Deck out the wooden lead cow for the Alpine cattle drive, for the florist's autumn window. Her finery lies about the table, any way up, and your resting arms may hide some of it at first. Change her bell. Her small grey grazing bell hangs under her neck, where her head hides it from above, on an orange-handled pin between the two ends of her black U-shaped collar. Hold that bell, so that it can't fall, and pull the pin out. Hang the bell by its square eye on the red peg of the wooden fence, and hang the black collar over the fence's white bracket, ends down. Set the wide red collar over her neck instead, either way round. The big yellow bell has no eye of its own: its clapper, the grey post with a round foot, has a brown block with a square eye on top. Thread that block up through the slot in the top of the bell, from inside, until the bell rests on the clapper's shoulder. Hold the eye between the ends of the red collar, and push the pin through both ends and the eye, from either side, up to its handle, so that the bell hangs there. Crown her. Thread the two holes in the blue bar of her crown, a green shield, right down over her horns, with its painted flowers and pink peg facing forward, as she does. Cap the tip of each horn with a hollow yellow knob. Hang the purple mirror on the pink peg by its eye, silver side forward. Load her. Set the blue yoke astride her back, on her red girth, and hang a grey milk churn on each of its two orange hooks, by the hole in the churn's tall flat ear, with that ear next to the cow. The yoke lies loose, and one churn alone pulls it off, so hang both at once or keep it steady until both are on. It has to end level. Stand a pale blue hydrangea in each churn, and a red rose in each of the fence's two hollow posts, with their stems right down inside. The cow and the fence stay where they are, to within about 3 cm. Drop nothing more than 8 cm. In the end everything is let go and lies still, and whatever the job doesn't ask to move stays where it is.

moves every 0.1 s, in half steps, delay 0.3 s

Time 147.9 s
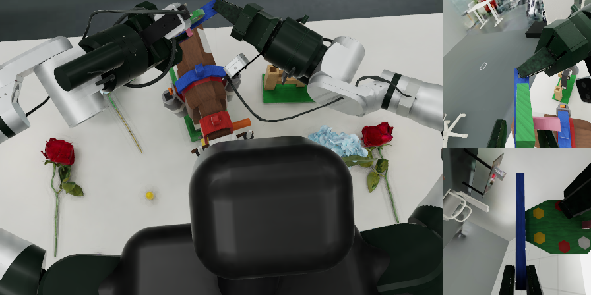C578 R499686355414491550479417449010e604674288 L484685342561549562551536422031e397650262

hold
hold
hold
L500502500500502500470
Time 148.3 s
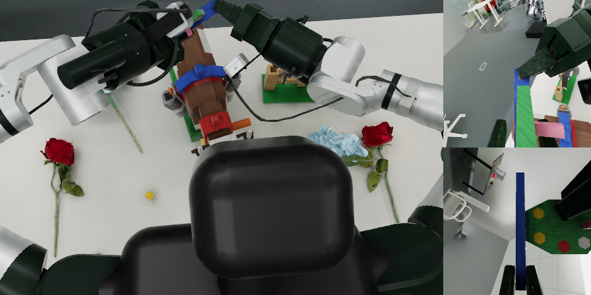C578 R499686355414491550479417449010e604674288 L484685343561549562551536422031e398650263

L500502500500502500470
L498500500500500500483
L500500500500500500491
L500500500500500500491
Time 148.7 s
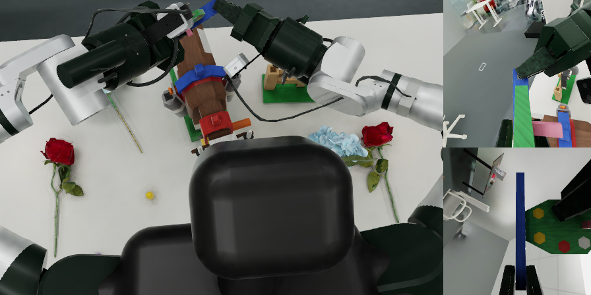C578 R499686355414491550479417449010e604674288 L484686343562549561550535421014e398650263

L500500500500500500491
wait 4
R500500500500500500531
R500500500500500500531
R500500500500500500524
R500500500500500500506
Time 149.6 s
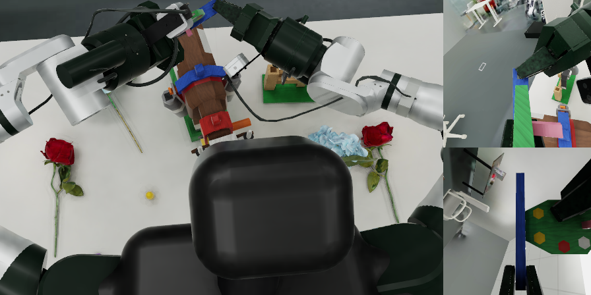C578 R499686355414491550479417449013e604674288 L484686343561549561550535421010e398650263

R508502497
R515502493
R523504486
R530504479
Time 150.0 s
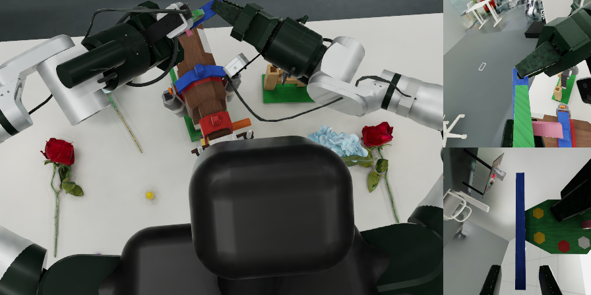C578 R500686355414491550479417449040e605673288 L484686343561550561550535421010e398650263

R545508472
R555508467
R561534449496502500500
R562556433494504499500
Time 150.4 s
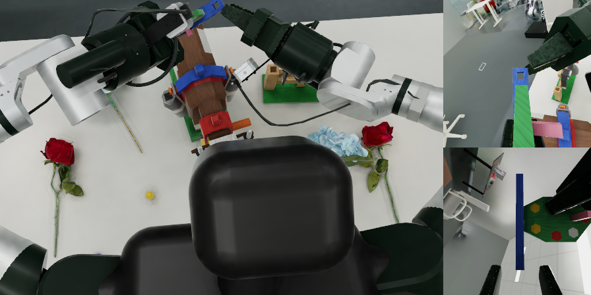C578 R505687351414491550479417449040e609672285 L484686343561549561550535421010e398650263

R559578423482508498500 L508502477487504507491
R557578425476512500500 L517504451475508514491
R555580423468518501500 L530502416462512519491
R557580425462522501500 L538506391454514524491
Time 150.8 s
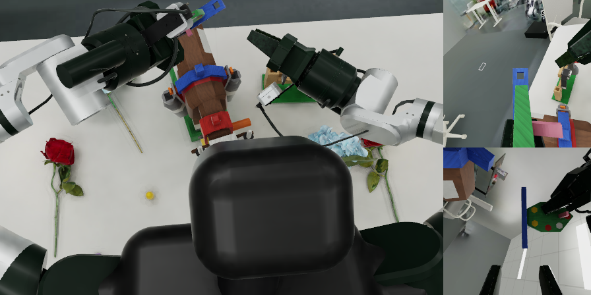C578 R517694341415493552478415452040e618669276 L484686342561551560550534420010e398649263

R557580421454526502500 L545504382458516522491
R560582419448530501500 L545502384464514519491
R558584417442532503500 L543504383472512516491e526500528
R558582419440534502500 L543506383479512512491e526506528
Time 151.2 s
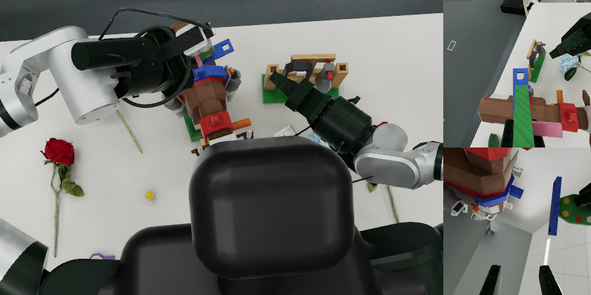C578 R529710326424506564473406477040e625669266 L490688325556574538540516410010e401644267

R558582417438536502500 L535516401485508507491
R558580417436538502500 L528522418494504503491
R558580417434538502500 L514522455
R558578417433538504500 L505518484
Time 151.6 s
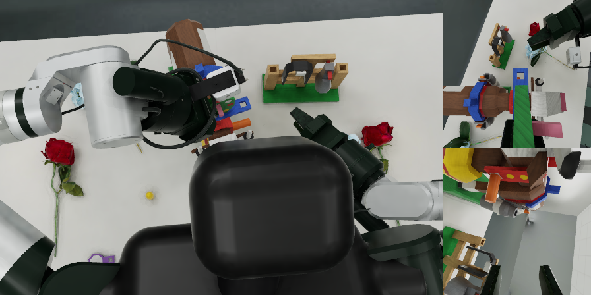C578 R542727310441534573475406524040e629666258 L498690302550585518533501406010e406643272

R558578417435538504500 L500512498
R558578419436538502500 L500506496
R556578419440536500500 L500502496
R557576421444534501500 L500502496
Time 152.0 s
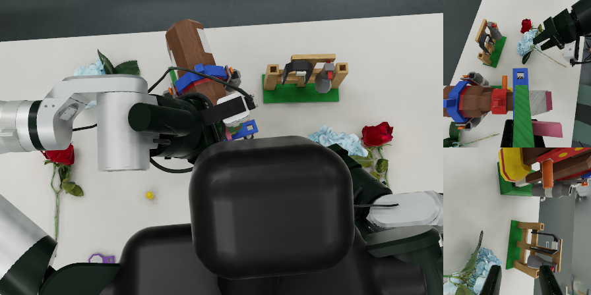C578 R554744293459567562491429570040e630663255 L500693294549586517532500405010e407644274

R559578421448530501500 L500502496
R561578423452528502500 L500502496
R559578423460526500500e504514480
R559578421464522501500e504524476
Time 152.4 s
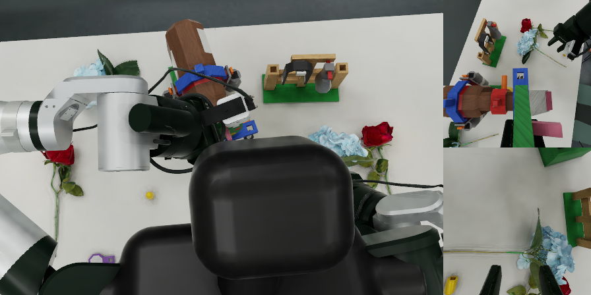C578 R566761276471589537513466593040e631662254 L500693294549586517532500405010e407644274

R558578419472516501500
R559578423482512500500
R540556439490506499500
R526534462
